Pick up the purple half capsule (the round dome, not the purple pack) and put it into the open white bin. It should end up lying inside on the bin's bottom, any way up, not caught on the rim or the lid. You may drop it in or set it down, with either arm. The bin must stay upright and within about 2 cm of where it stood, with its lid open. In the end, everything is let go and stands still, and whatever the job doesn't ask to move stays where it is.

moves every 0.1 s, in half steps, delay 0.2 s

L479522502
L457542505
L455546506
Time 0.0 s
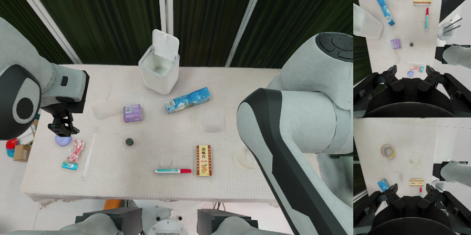C568 R558639299500600498497498400085e554553182 L434634306502600502497503400085e430553185

L442562507
L438572507
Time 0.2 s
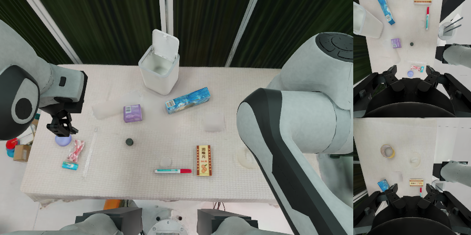C568 R558639299500600498497498400085e554553182 L432636306502600503498503400085e430553185

L430580508
L446566505
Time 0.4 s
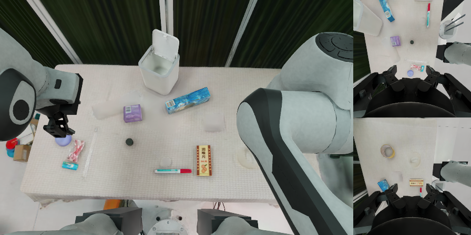C568 R558639299500600498497498400085e554553182 L428639307502600503498503400085e430552187

L444568506496502502500
L442568507
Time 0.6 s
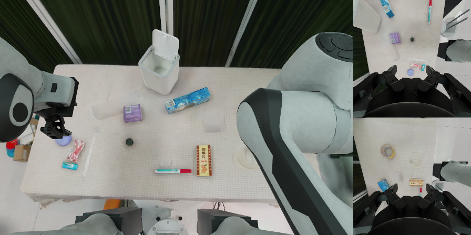C568 R558639299500600498497498400085e554553182 L423644307502600503498503400085e430551189

L432576509
L444564506
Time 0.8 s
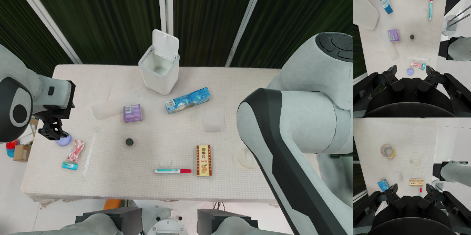C568 R558639299500600498497498400085e554553182 L419648307502600502498502400085e430550192

L444568506
L440570508
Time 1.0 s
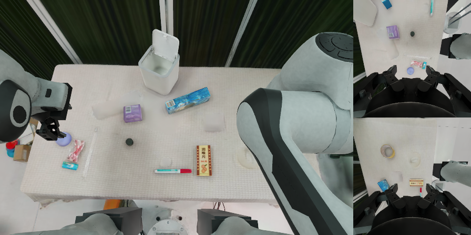C568 R558639299500600498497498400085e554553182 L415652308502600502498502400085e430549195

L434578508
L445566503
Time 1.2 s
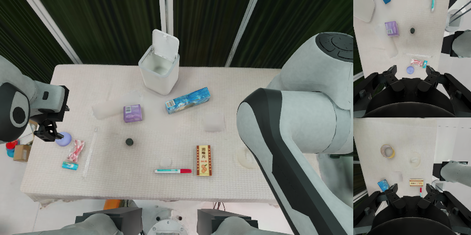C568 R558639299500600498497498400085e554553182 L411656309502600502498502400085e430548198

L443570504
L441572505497504503500
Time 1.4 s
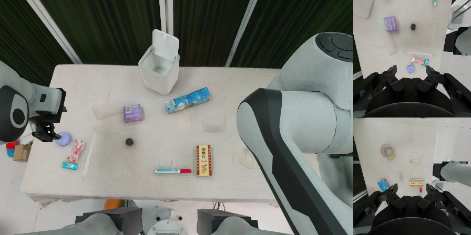C568 R558639299500600498497498400085e554553182 L407660309502600502498502400085e429547202

L433580506
L447566503
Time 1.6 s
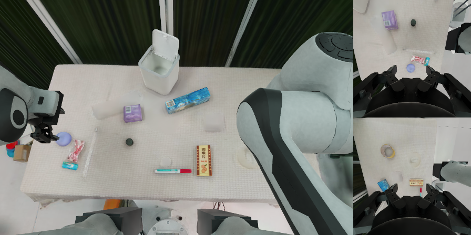C568 R558639299500600498497498400085e554553182 L403664310502600502498502400085e428546207

L445572503
L442574507
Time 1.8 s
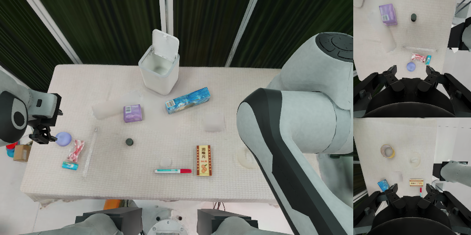C568 R558639299500600498497498400085e554553182 L399669310502600502498502400085e427545211

L439576510
L446566510
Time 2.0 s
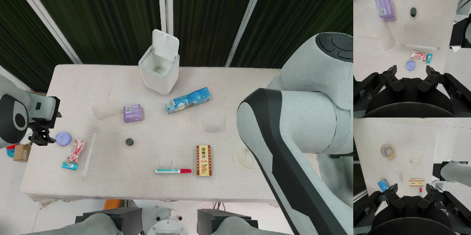C568 R558639299500600498497498400085e554553182 L396673310502600501498501400085e426545216

L454564510
L463558511
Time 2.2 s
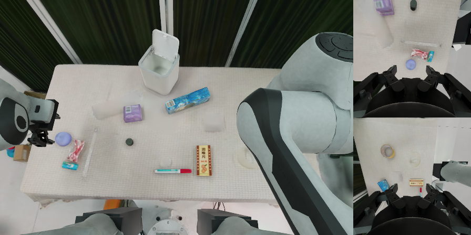C568 R558639299500600498497498400085e554553182 L392678310501600501497501400085e425545221

L470554510
L473550509
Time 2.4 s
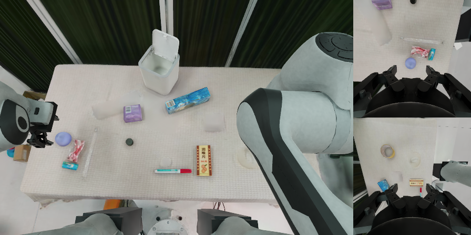C568 R558639299500600498497498400085e554553182 L390681310501600501497501400085e424545225

L477544507
L479536507498500501500
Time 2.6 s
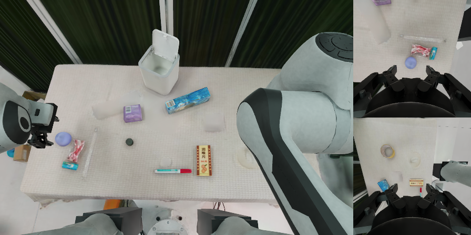C568 R558639299500600498497498400085e554553182 L388685311501600501497501400085e423545230

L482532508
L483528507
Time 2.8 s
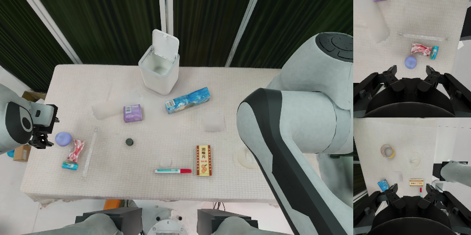C568 R558639299500600498497498400085e554553182 L387688311501600500497501400085e422546233

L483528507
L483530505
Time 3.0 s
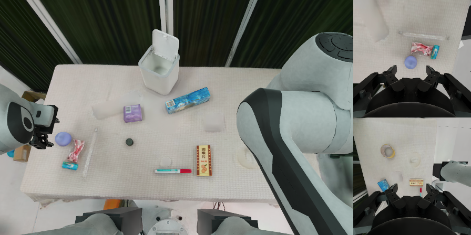C568 R558639299500600498497498400085e554553182 L386689311501600500497500400085e422546236

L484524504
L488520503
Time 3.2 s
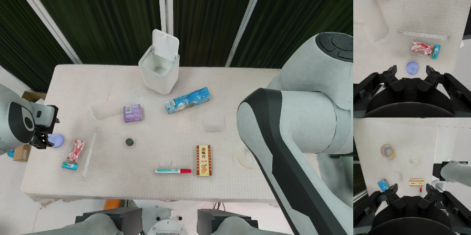C568 R558639299500600498497498400085e554553182 L385690311501600500497500400085e422546237

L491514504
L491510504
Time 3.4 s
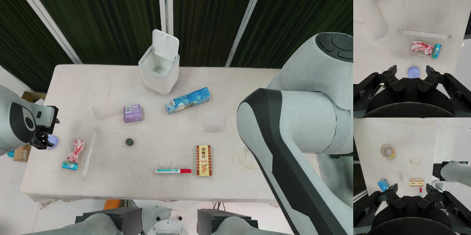C568 R558639299500600498497498400085e554553182 L385692311501600500497500400085e422547239

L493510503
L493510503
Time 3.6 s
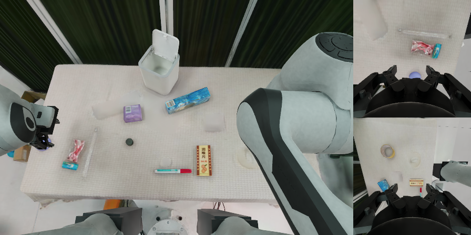C568 R558639299500600498497498400085e554553182 L384692311501600500497500400085e422547239

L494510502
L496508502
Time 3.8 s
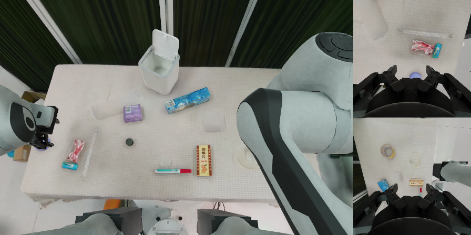C568 R558639299500600498497498400085e554553182 L384692311501600500497500400085e422547240

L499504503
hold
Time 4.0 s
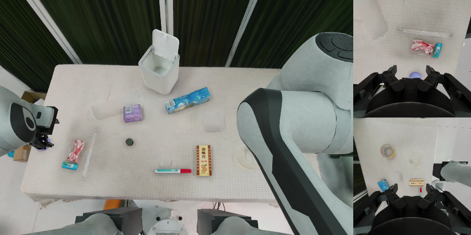C568 R558639299500600498497498400085e554553182 L384693311501600500497500400085e421547240

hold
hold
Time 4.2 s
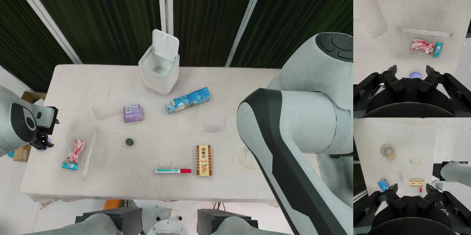C568 R558639299500600498497498400085e554553182 L383693311501600500497500400085e421547241

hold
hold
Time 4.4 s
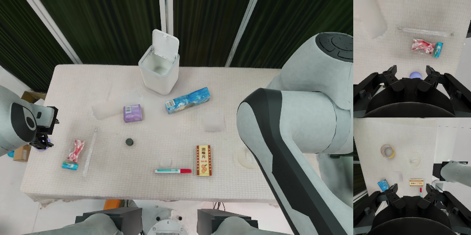C568 R558639299500600498497498400085e554553182 L383693312500600500497500400085e421547241

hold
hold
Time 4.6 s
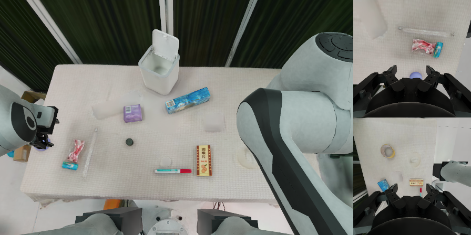C568 R558639299500600498497498400085e554553182 L383693312500600500497500400085e421547241

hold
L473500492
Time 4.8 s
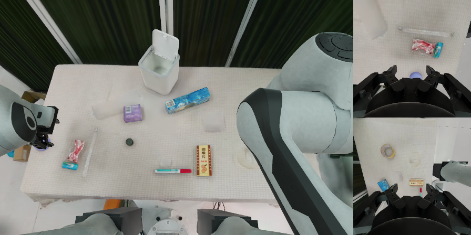C568 R558639299500600498497498400085e554553182 L383693312500600500497500400085e421547241

L442502485
L432504483
L415514479
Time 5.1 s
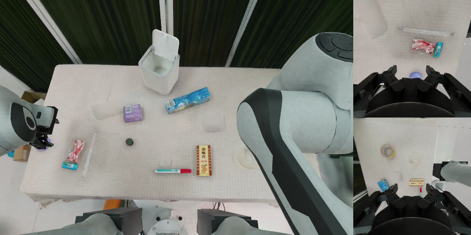C568 R558639299500600498497498400085e554553182 L382693312501600500497500400085e421547241

L411524479
L421528483
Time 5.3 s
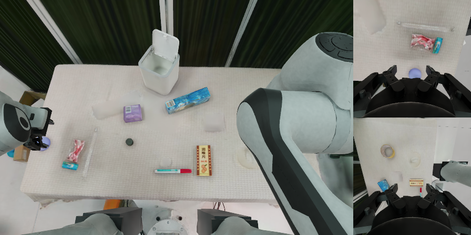C568 R558639299500600498497498400085e554553182 L377693310501600501497501400085e420548242

L434544487
L449554493
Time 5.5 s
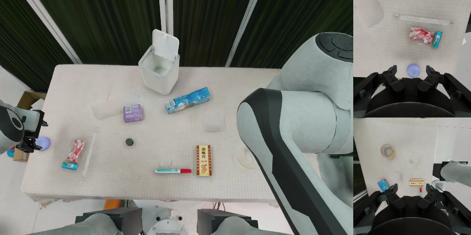C568 R558639299500600498497498400085e554553182 L371694309501600501498501400085e419548243

L461560495
L471558497
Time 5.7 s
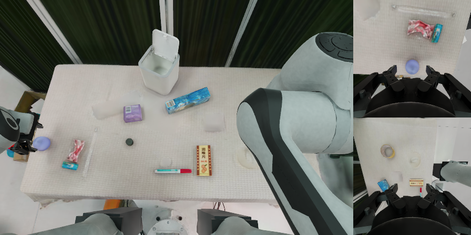C568 R558639299500600498497498400085e554553182 L367696307501600501498501400085e417549246

L480544500
L488538503
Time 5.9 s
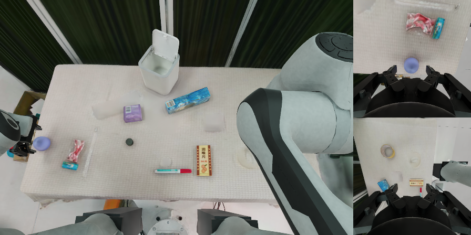C568 R558639299500600498497498400085e554553182 L364700307501600501498501400085e416551250

L493532505
L495528504
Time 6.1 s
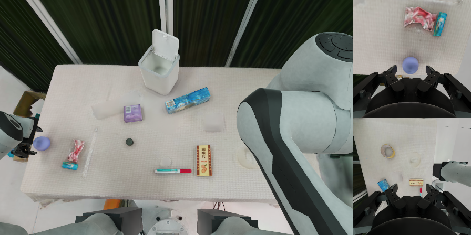C568 R558639299500600498497498400085e554553182 L363703306500600500498500400085e415553254

L495528504
L497528503
